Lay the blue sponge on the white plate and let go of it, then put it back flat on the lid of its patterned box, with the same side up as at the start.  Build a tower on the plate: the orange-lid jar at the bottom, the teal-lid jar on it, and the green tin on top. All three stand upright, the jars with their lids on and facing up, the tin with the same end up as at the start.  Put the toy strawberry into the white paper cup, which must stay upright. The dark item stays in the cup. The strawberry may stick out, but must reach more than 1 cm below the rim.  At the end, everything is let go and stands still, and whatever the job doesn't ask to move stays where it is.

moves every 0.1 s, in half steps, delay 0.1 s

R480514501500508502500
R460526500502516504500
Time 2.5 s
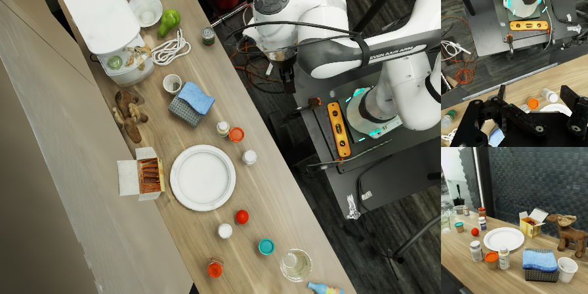C582 R544756333525596490513487402083e646682339

R436542502502526508500
R422554502504534508500
R416560503502538508500
R416564503502540506500
R416562503502540508500
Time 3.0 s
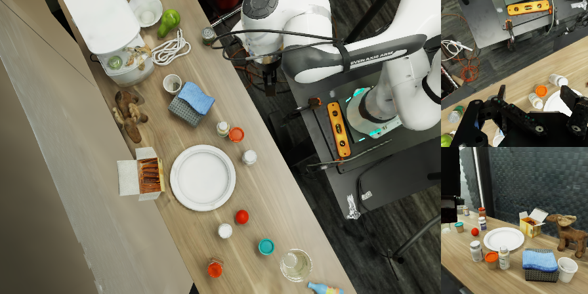C582 R532763333518598490499490401083e639681337

R414560503504540508500
R414556503504540508500
R412554501504540508500
R410554501504540506500
R408552501506540506500
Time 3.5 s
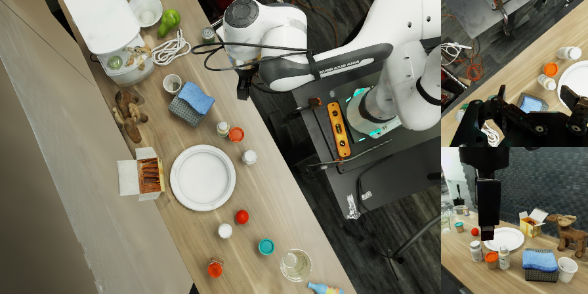C582 R518775334511599490477493403083e628680335

R406554503506540506500
R406554501506540506500
R406556501506540506500
R406556503506540506500
R406556503508540504500
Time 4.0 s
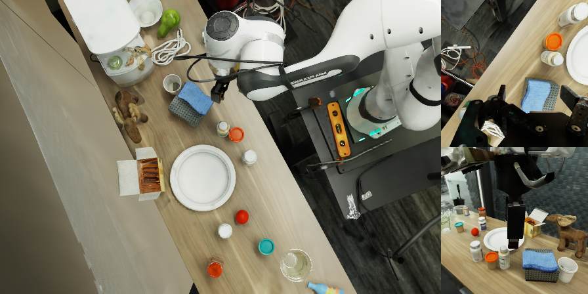C582 R503785334504600493456496410083e614681333

R408556503508540504500
R414552503506536504500
R424546502506532504500
R434538502506528502500
R448528501504522502500
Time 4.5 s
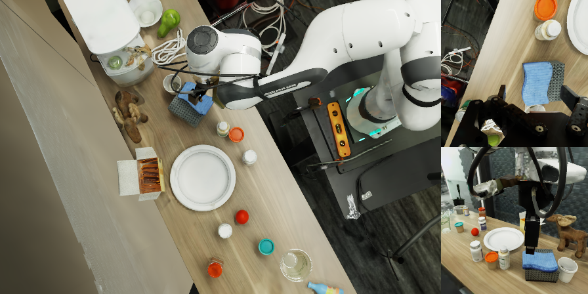C582 R489795335501600498438499421083e600685330

R456524500502516502500
R464520500502512502500
R472518500502510502500
R474516499500508500500
R476514499500506500500
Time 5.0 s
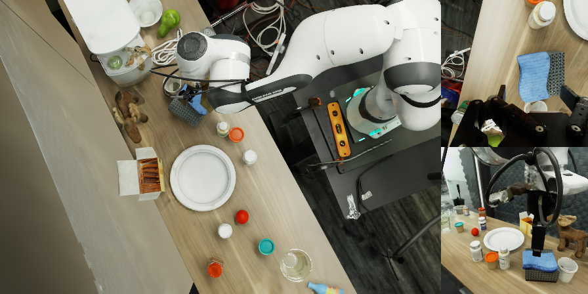C582 R483800335501600500433500426083e594688329

R476514497500506502500
R478514497500508502500
R482512497500506502500
R486508497
R490504497
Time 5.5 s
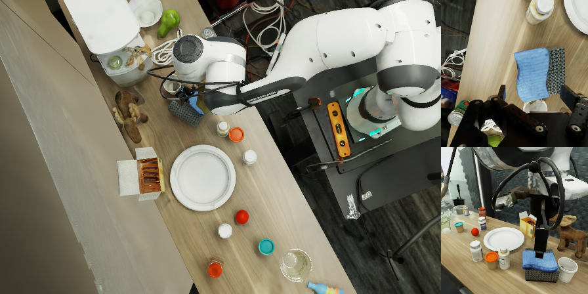C582 R481802336500600500432501427083e591689328

R490500497
R492500496
R494500496
R496500496
hold
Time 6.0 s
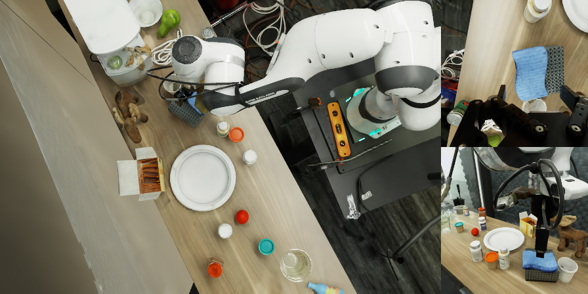C582 R480802335500600501431500428083e590690328

hold
hold
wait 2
R500528500
R498554500
R500576500
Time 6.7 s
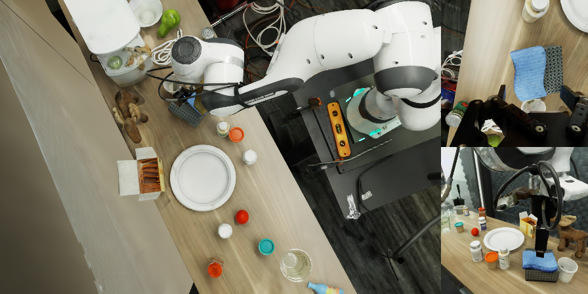C582 R479803335500600500430500428083e589690328

R504586500
R508574500
R508554500
R510530499
R510514501
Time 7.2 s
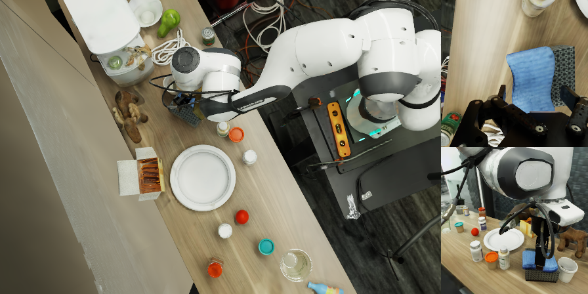C582 R478817335500600501429501429083e583694327

R510504501
R512500501
R512500499
R512500499
R512500499
R512500499
R510498499
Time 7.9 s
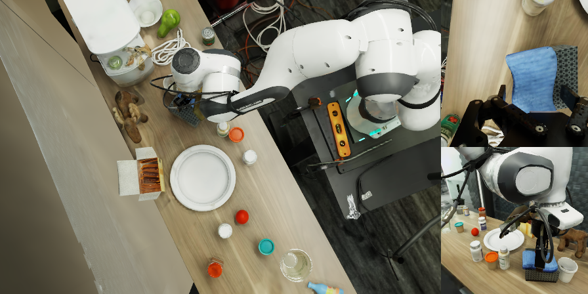C582 R478818335500600501429500429083e582695327

R508496500
R506492500
R504492500498498500490
R504494500500498500490
R502498500500500500492
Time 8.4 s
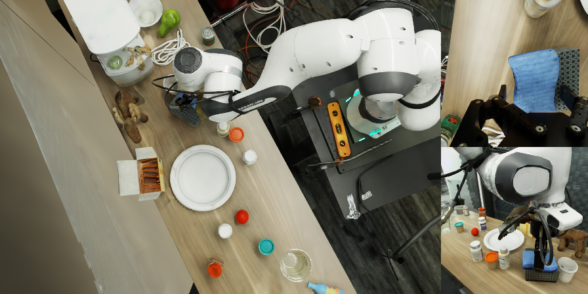C582 R479818335500600500430500428077e583694327

hold
hold
hold
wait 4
R498502500500500498460
R498502500500500498460
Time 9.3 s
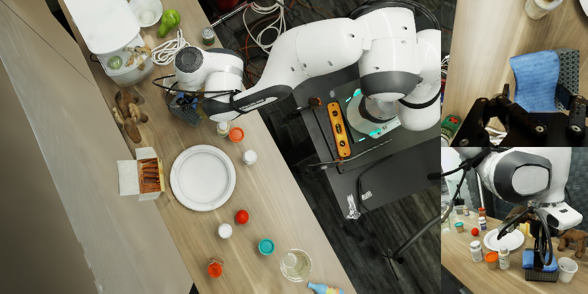C582 R480818335500600500431500428071e583694327

R498502500500500498460
R498502500500500498460
R498502500500500498460
R498502500500500498460
R498502500500500498460
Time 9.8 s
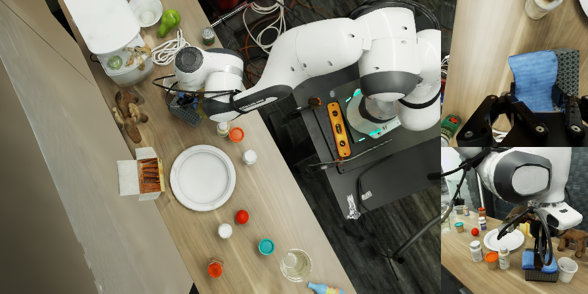C582 R480818335500600500431500428053e583694327

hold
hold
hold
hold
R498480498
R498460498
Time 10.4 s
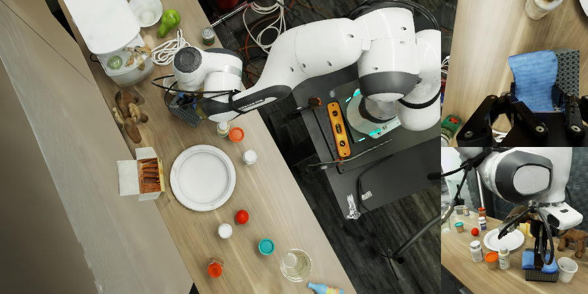C582 R480818335501600500431500428053e583694327

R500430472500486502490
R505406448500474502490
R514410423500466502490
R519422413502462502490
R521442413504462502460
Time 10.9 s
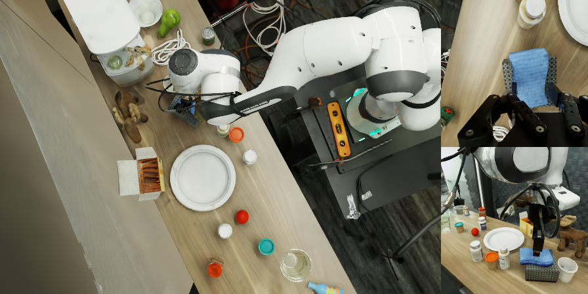C582 R478808327501600498438499421045e586692326

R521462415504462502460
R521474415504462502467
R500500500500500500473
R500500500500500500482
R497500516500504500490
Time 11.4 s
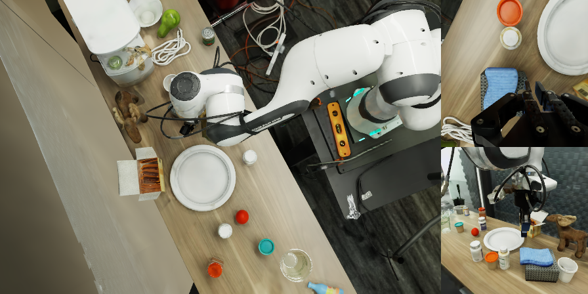C582 R480803312501600498452499412005e589690324

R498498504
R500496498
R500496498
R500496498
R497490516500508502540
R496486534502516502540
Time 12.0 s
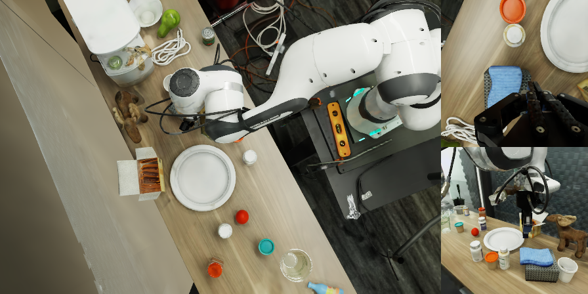C582 R480803314502600498451499413001e589690324

R495482550504526502540
R497482556504530502540
R499482550504528502540
R502484542504524502540
R504486532504520502540
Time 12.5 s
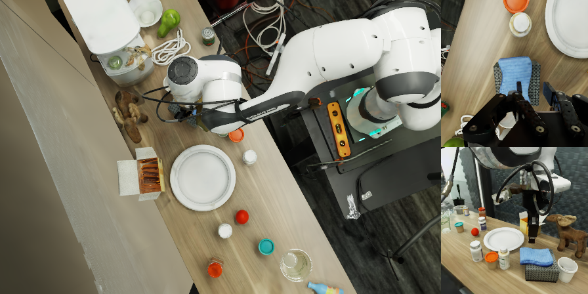C582 R478802322501600498441499419039e589690325

R506488528502516502539
R505492526502512502531
R505494526502508502523
R505494526502508502514
R505496524502508502506
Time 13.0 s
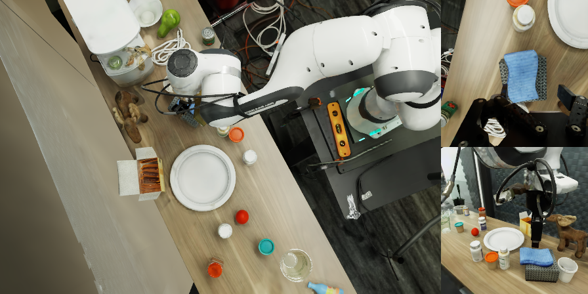C582 R478801326500600499436499423080e589690326

R505496522502506500500
R505496516
R505496512
R504496508
R504496506
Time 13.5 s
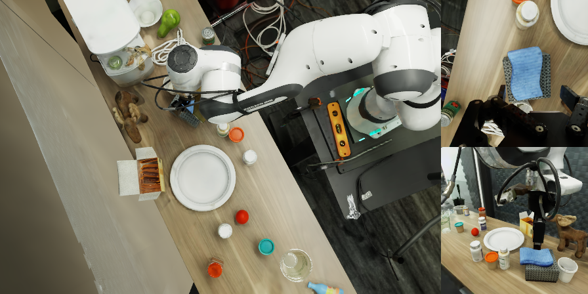C582 R478801329500600499435500424083e589690326

R504496506
R504496504
R504496504
R504496502
R504496502
R504498502
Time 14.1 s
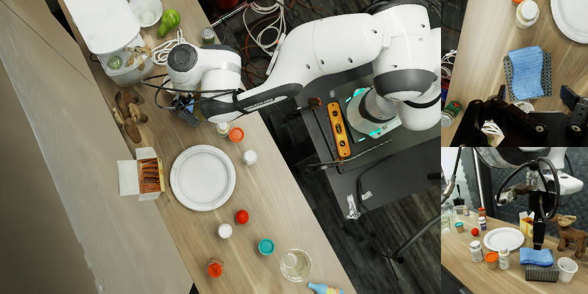C582 R478801329500600499434500425083e589690327

R504500502
R504502500
R504502500
R504502500
R504502498
R504502498
hold
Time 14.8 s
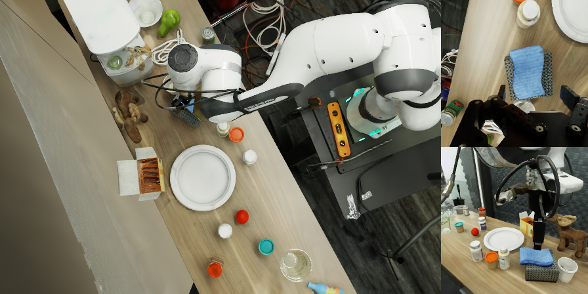C582 R478801329501600500434500425083e589690327

hold
hold
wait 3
R498530500
R498558500
R496580500
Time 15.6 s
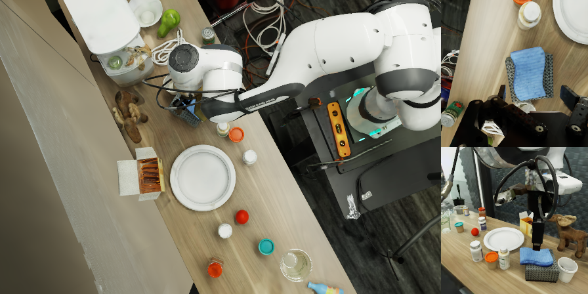C582 R479802329501600500434500425083e589690327

R492594500
R488584499
R486568499
R484544499
R484526497
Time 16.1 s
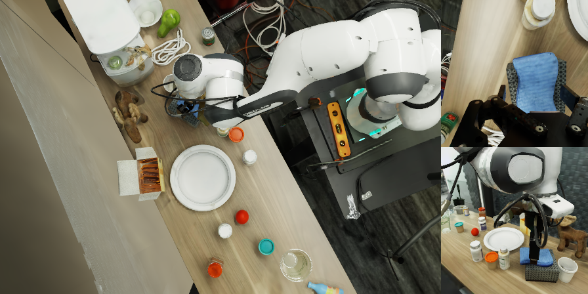C582 R481815330501600501434502424083e585693326

R484514497
R484510497
R486510497
R486510497
R488510499
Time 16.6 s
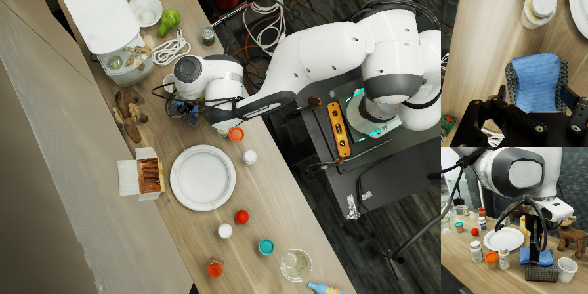C582 R480816330501600501434501425083e584693325

R490510499
R490506501
R492502502
R492498502
R494496502500498500490
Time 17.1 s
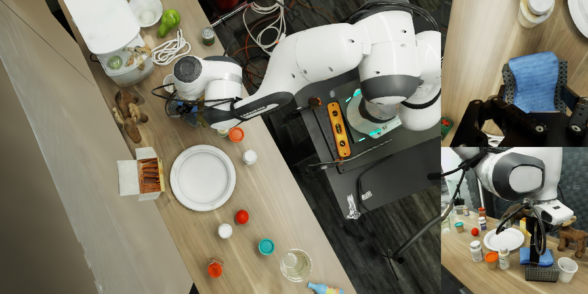C582 R479818329500600500434500425083e583694325

R498496500500500500490
R500498500500500500492
hold
hold
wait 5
R504500500500500500460
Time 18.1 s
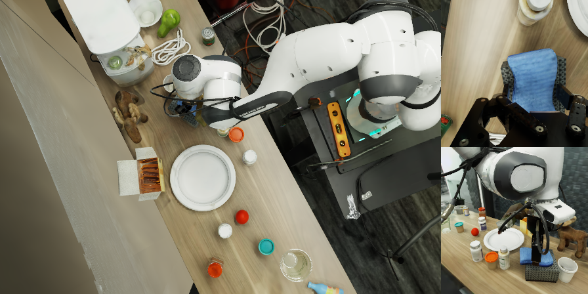C582 R478817329500600500434500425072e583694325

R504500500500500500460
R504500500500500500460
R504500500500500500460
R504500500500500500460
R504500500500500500460
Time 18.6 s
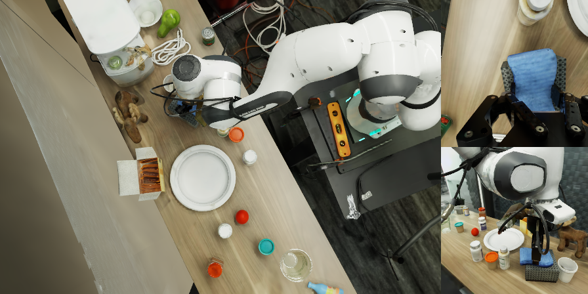C582 R478817329500600500434500425053e583694325

R504500500500500500460
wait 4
R504476498
R504454496
R507422476500484500490
R508396458500466500490
R508400433502458500490
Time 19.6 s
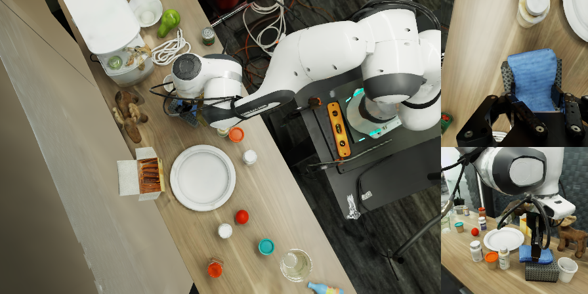C582 R479813328499600499437499423053e585693326

R510416421504454500490
R508442425504460500490
R508468423506460498490
R506482424506460498490
R504490430506464500490
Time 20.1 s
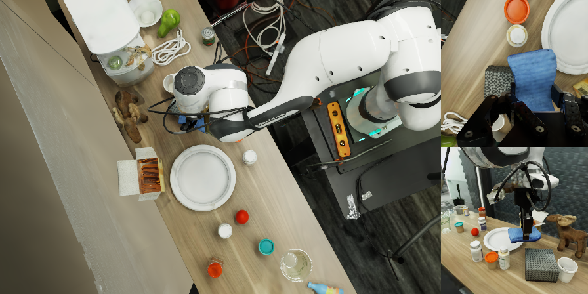C582 R481801312499600497459497409053e592689324

R502494424506462500490
R500498422506460500490
R498500428506464500490
R498506424506462500490
R494514422506460500490
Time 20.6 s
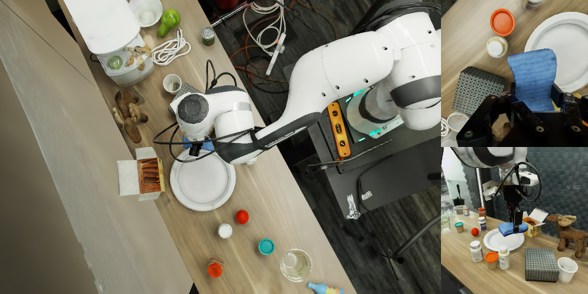C582 R484801297500600497481498402053e592689321

R490518426506464502490
R488528425504462502490
R484536425504460502490
R480538431504462504490
R477548439504464504490
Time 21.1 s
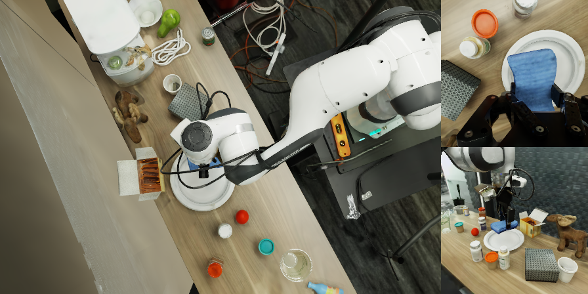C582 R488805282502600498505498400053e590691318

R475554449504468506490
R474554459504470506490
R474548467504474506490
R475534475502480506490
R473528481502486504490
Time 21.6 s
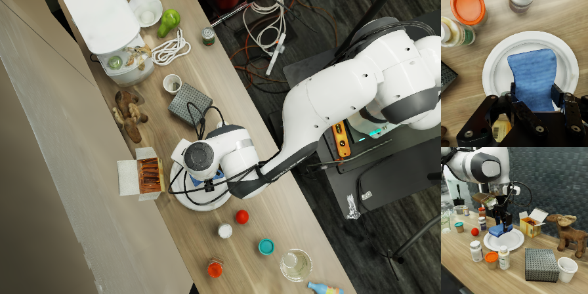C582 R488814274502600499524498403053e586694314

R473524487502490504490
R471522490502494506490
R473522491502494506490
R473522491502494506490
R475522491504494504490
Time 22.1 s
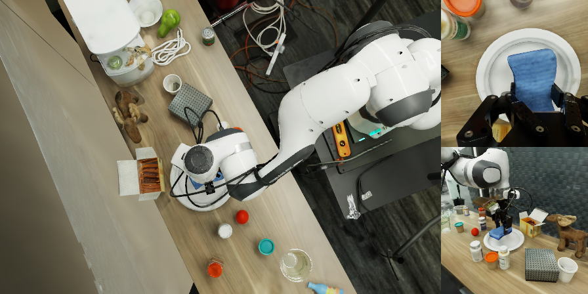C582 R488819272502600498528498404053e583696313

R477522491504494504490
R475516491502496506490
R475510491502496506490
R476506493502498506490
R478504493502498506490
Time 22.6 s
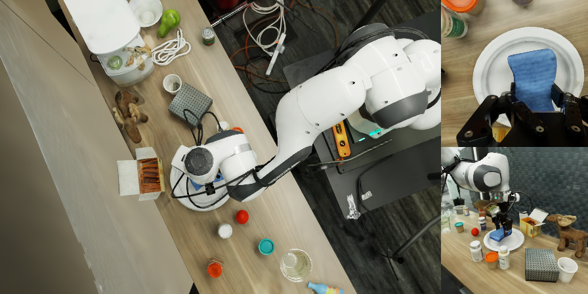C582 R488821272502600498530498405053e582697313

R478502493502498506490
R478502495
R480502495
R486504497
R490502501
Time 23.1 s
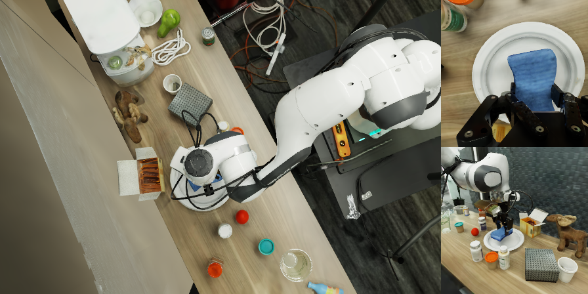C582 R486821271500600499531499405053e582697312

R494502502
hold
hold
hold
hold
